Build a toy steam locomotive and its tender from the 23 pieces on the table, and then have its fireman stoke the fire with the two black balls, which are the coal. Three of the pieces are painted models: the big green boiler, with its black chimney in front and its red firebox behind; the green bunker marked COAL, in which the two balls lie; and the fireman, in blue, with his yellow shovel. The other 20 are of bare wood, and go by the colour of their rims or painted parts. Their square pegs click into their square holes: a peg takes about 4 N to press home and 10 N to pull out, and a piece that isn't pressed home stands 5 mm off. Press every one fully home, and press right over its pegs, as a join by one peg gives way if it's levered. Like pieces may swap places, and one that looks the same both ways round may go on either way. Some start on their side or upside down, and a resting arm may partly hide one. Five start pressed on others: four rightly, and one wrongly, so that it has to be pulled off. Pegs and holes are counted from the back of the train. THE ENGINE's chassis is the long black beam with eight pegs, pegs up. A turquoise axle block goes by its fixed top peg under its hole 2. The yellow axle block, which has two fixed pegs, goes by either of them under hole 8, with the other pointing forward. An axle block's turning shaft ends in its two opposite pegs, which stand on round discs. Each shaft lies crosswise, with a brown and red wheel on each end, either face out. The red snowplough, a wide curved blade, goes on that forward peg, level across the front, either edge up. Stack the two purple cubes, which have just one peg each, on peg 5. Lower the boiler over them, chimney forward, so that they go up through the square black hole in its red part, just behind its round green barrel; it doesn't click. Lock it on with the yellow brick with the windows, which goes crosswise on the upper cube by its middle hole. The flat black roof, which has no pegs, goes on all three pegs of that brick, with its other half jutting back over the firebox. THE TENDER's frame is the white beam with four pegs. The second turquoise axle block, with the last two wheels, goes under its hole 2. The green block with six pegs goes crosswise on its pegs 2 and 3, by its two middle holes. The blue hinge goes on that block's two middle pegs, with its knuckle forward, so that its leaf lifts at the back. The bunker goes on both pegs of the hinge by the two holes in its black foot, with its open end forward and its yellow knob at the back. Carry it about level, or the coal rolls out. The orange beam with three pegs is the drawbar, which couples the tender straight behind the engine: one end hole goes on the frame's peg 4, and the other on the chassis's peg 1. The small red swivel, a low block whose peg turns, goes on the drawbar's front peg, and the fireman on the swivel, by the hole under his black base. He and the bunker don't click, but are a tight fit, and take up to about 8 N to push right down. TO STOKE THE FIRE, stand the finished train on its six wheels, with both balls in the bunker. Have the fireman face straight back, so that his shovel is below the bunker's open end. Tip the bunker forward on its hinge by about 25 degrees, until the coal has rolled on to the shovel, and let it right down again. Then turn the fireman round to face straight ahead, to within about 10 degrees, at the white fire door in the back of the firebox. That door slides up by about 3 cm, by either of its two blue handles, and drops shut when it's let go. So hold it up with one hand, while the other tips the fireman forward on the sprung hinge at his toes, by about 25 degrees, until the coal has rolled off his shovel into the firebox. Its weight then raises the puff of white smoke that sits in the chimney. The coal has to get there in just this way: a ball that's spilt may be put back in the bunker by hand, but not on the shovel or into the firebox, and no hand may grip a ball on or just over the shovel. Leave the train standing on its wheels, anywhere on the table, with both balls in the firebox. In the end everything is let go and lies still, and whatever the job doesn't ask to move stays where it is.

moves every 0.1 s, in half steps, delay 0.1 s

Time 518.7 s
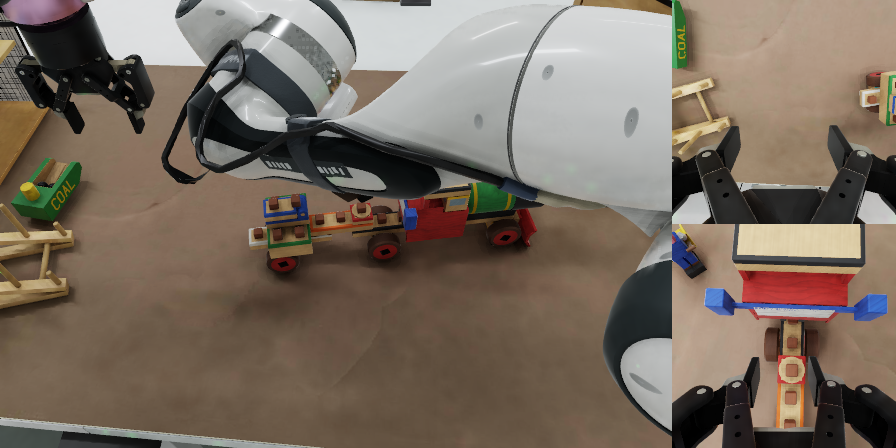C552 R505639379543590509517502402044e558563290 L422615379499600500600501496078e411537260

R567424576490468505500
R567452578492470503500
R559472575492474503500
R553486575494474503500
R550492580496474502500
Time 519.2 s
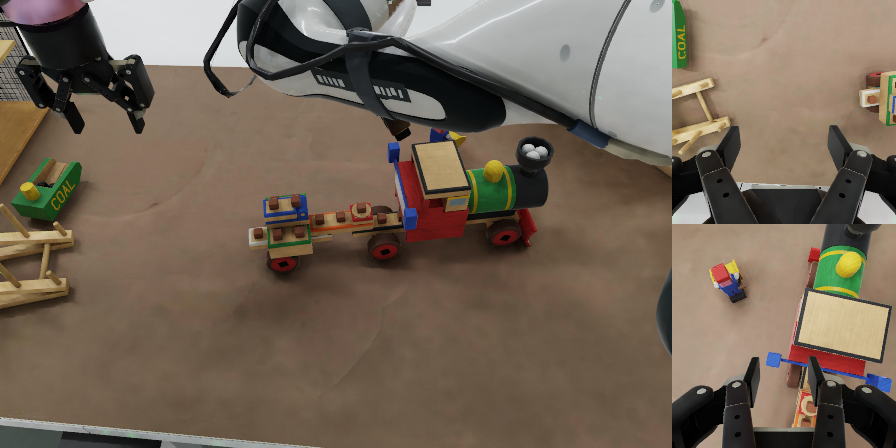C552 R518625392537592512533499406044e565559291 L422615379499600500600501496078e411537260

R550496582498474502500
R550506586498474502500
R550514590498474502500
R550520590498474502500
R548534590498472502500
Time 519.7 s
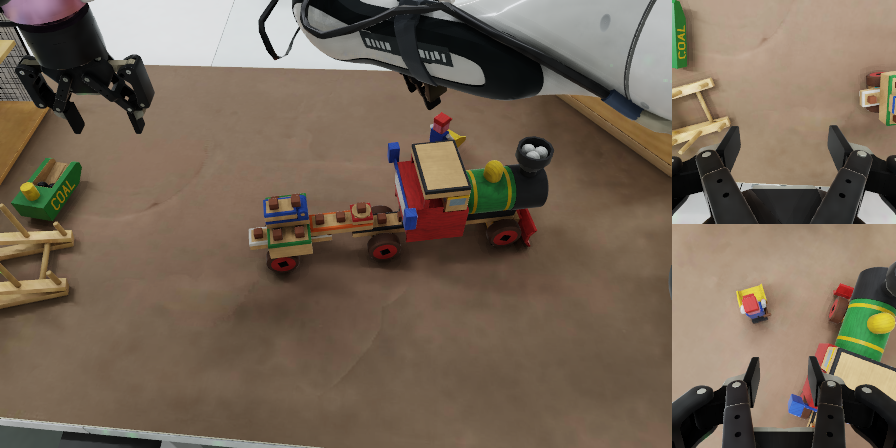C552 R529623406533593516546499411044e570560294 L422615379499600500600501496078e411537260

R546544588498470502500
R542550584498470502500
R535562571500472502500
R523568556500474502500
R516568541500476500500
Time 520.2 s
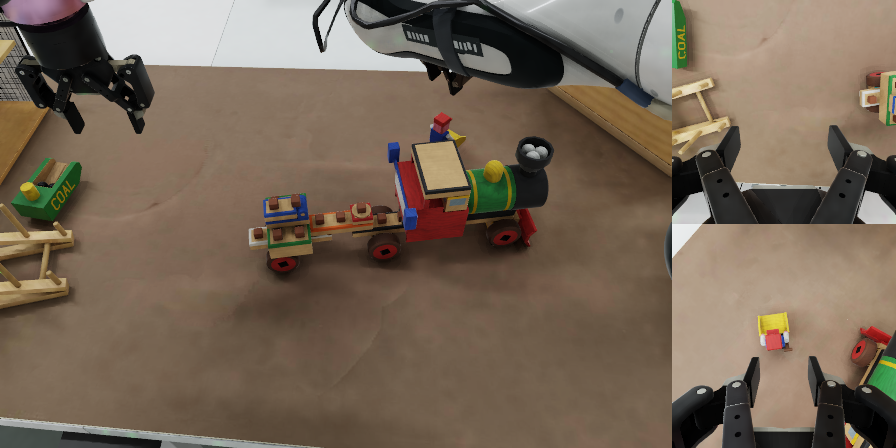C552 R538630420528594520559500419044e573563299 L422615379499600500600501496078e411537260

R511564527498480500500
R508554517498482500500
R505546512498488498500
R503540506500490498500
R500536502500494498500
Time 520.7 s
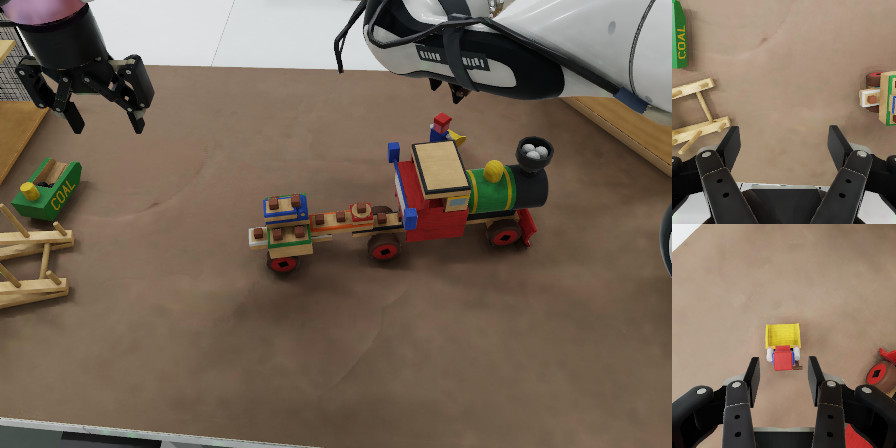C552 R540639425525594522566500425044e575564301 L422615379499600500600501496078e411537260

R500534500500494498500
R502534502
R504534502
R504532504
R504526504
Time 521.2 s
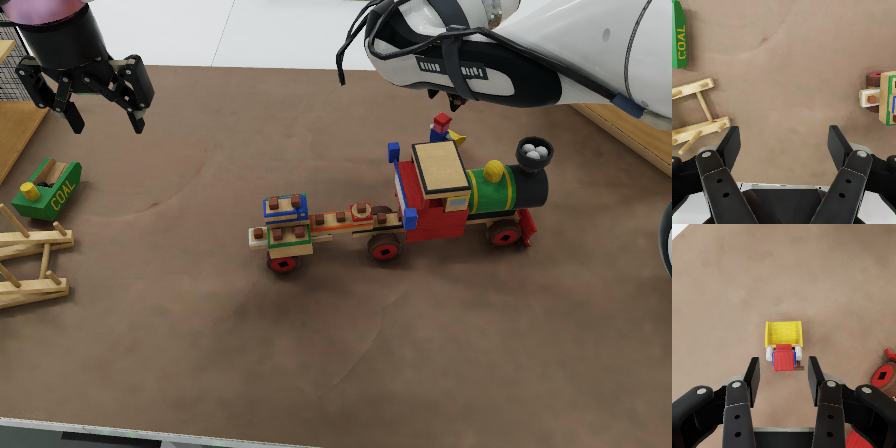C552 R540643424524594522567500426044e575565302 L422615379499600500600501496078e411537260

R504520504
R504516504
R504514504
R504514504
R504510504
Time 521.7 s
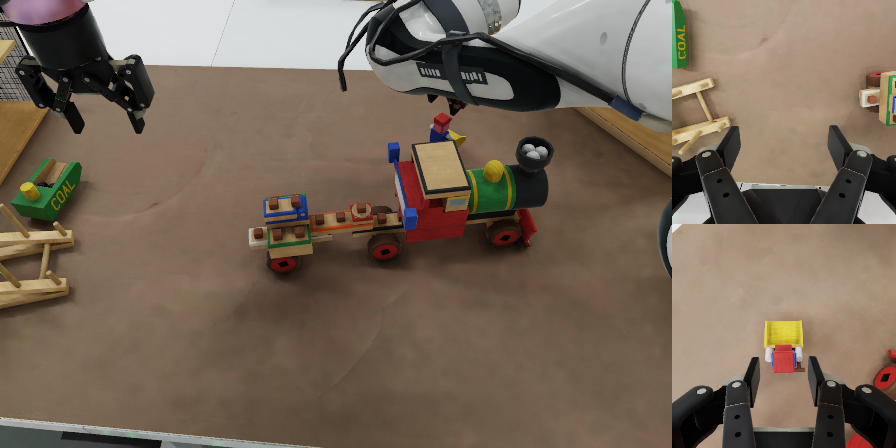C552 R540645425524594522567500426044e575565302 L422615379499600500600501496078e411537260

R502504502
hold
hold
R498496500
hold
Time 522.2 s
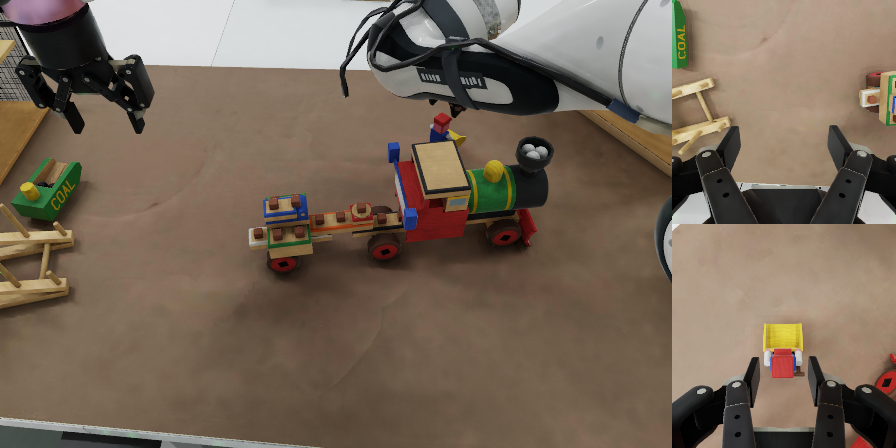C552 R541646425525594523568500427044e575565302 L422615379499600500600501496078e411537260

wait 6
R498514500
R498528500
R498534500
R498542500
R500542498
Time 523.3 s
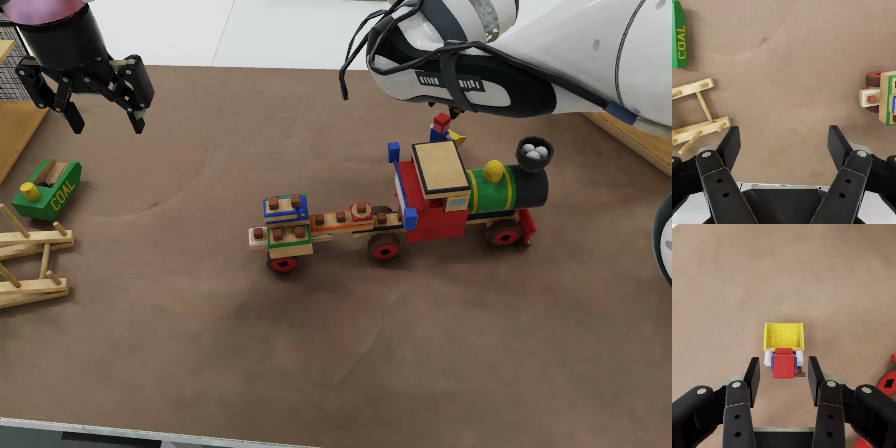C552 R540647425525594523568500427044e575566302 L422615379499600500600501496078e411537260

R500540498
R500536498
R500528498
R500526498
R500524498
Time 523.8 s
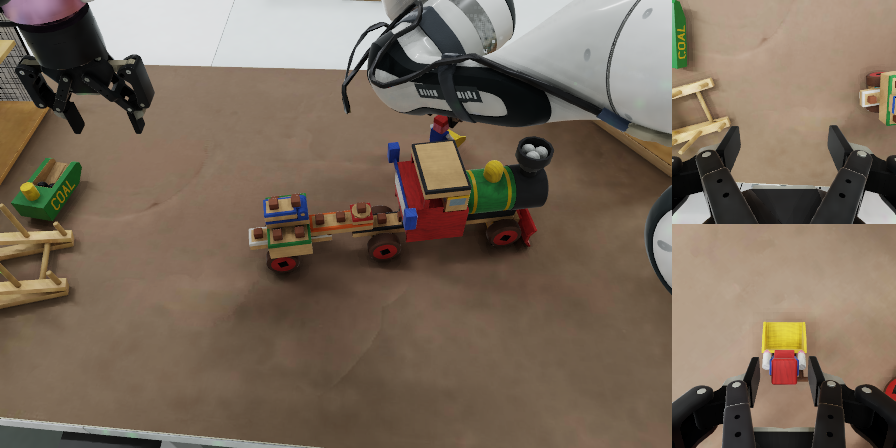C552 R540652425525594523569499428044e574567303 L422615379499600500600501496078e411537260

R500526498
R500528498
R500524496
R500520496
R498516496502506502500
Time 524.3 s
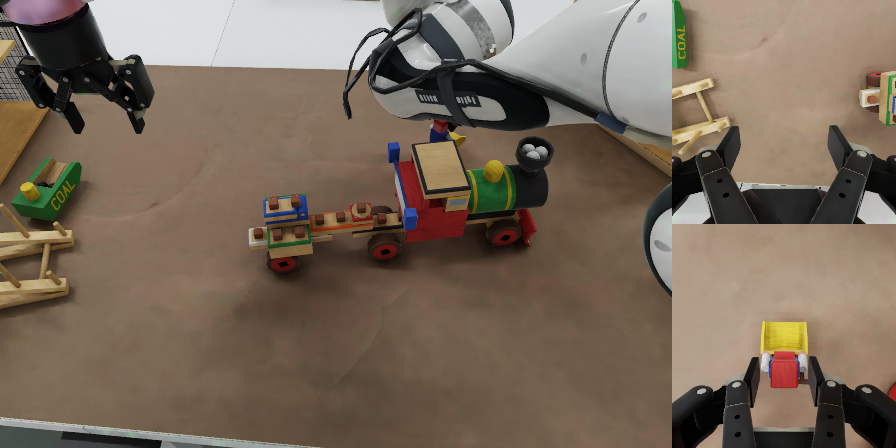C552 R540654425525594523570499428044e574567304 L422615379499600500600501496078e411537260

R498512498502506502500
R500512498500506500500
R500510496
R500508498
R500504498
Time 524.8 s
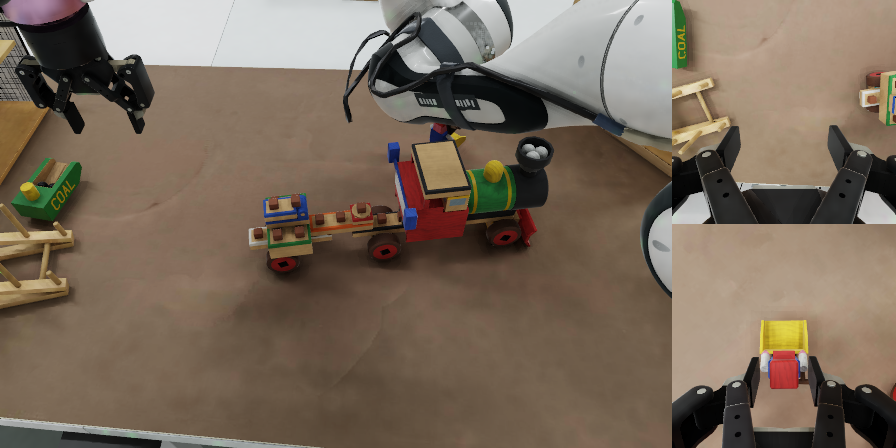C552 R540656425525594523568500427044e574567304 L422615379499600500600501496078e411537260

R500502500500500500460
R502498500500500500460
R502498500500500500460
R500498500500500500474
R500498500500500500477
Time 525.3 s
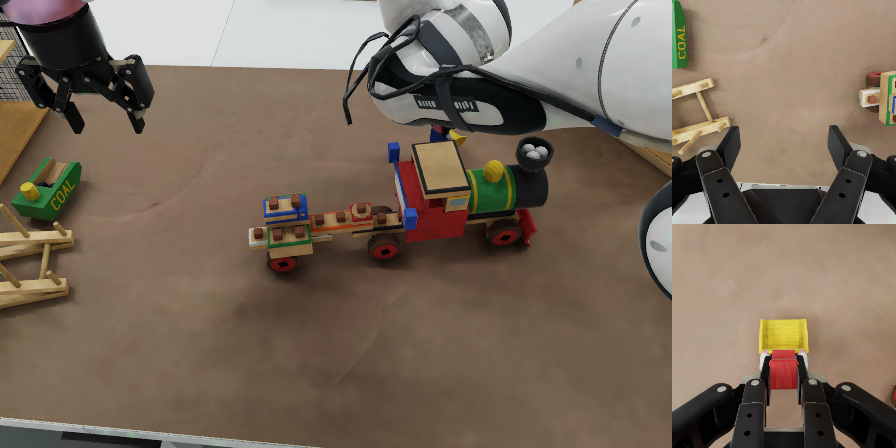C552 R540656425525594522568500426023e574568304 L422615379499600500600501496078e411537260

R500498500500500500477
R500498500500500500477
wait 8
R500456500
R500414498
R497390492494484501490
R493380485488470501490
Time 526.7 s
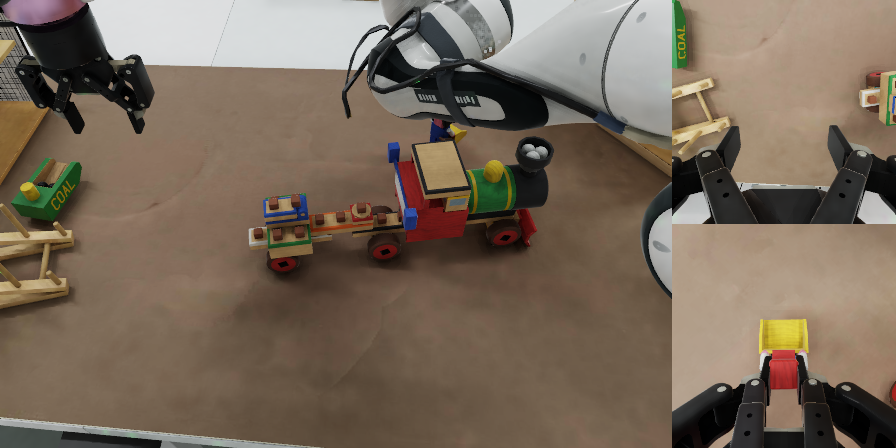C552 R540651426525594524568500426023e574567303 L422615379499600500600501496078e411537260

R488394477482458502490
R483412471478452504490
R479430468476450506490
R477438468476448506490
R475444464477446508490
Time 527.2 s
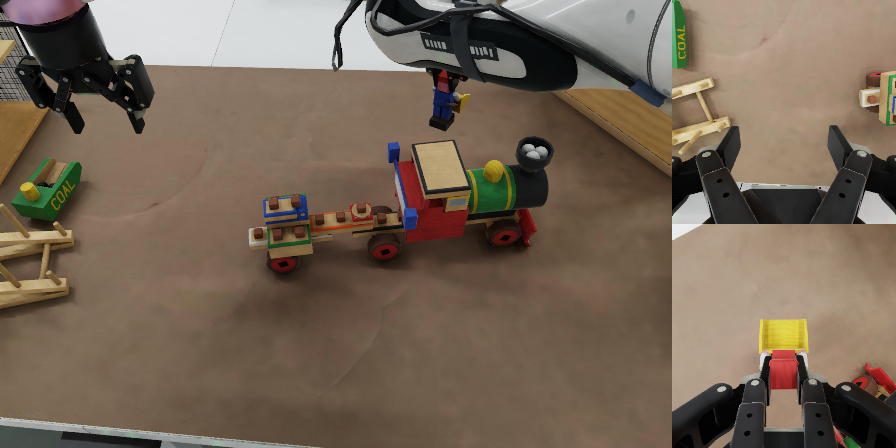C552 R539632423522595523583494445023e576562299 L422615379499600500600501496078e411537260

R472444460477446508490
R470448457479446508490
R468448455481444508490
R467452451481444510490
R467454449481444510490
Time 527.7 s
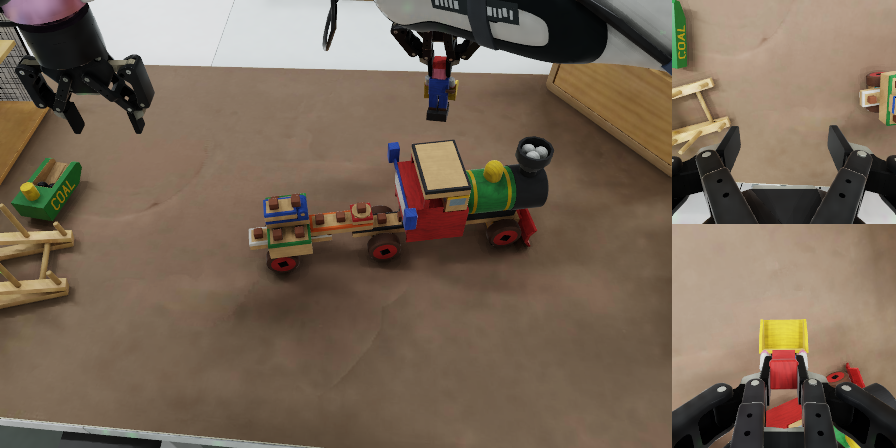C552 R534622418514597520596491475023e578559297 L422615379499600500600501496078e411537260

R467460445483444510490
R467462443483444510490
R464468439485444509490
R466472437485444509490
R468478433487444509490
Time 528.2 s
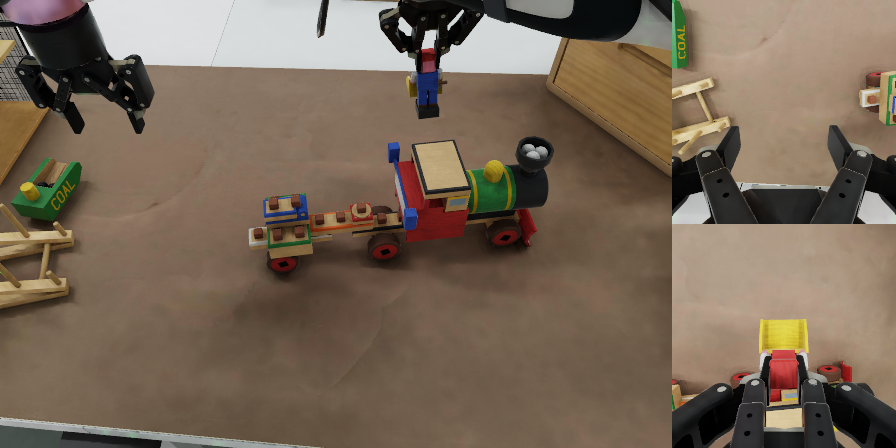C552 R527615411505599516599493508023e580556294 L422615379499600500600501496078e411537260

R467480431487444509490
R469484431489444509490
R469486431491444511490
R470490433491442511490
R468492435493442513490
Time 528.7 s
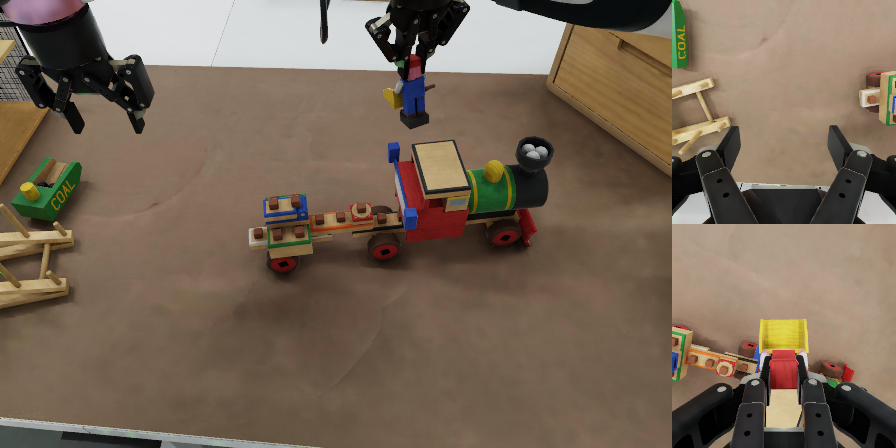C552 R521611402498599511591497541023e582552289 L422615379499600500600501496078e411537260

R466496439495444513490
R466498441497444514490
R467502443499444514490
R469504443501444516490
R471506444501444516490
